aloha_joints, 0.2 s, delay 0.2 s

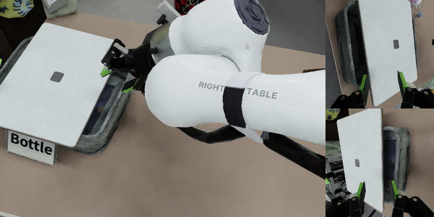R joints 30 36 30 -91 14 160 41, 491 269 146, 13 67 -73, -2 -73 -68, 51. L joints -23 -20 56 -138 -29 121 46, 451 526 155, 29 -59 -75, -6 -80 60, 57. Camera 27 58 747, 56 14 -81, 24 -97 0
[-0.406, -0.353, 0.983, -2.404, -0.507, 2.105, 0.795, 0.65, 0.520, 0.623, 0.527, -1.582, 0.247, 2.795, 0.709, 0.58]

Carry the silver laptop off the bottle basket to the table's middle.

[-0.413, -0.337, 0.996, -2.397, -0.519, 2.099, 0.796, 0.64, 0.520, 0.641, 0.536, -1.562, 0.260, 2.797, 0.711, 0.58]
